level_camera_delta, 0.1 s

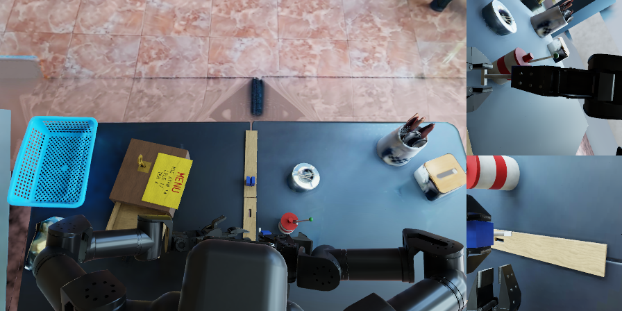R 111 1142 220, -20 86 46, -98 -19 -7, 26. L 47 1168 231, 96 25 13, 2 41 -91, 19. Camera 1257, 1 92 40, 100 -1 0

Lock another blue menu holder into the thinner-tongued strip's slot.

R487500528496503494474 L467494491494490501501
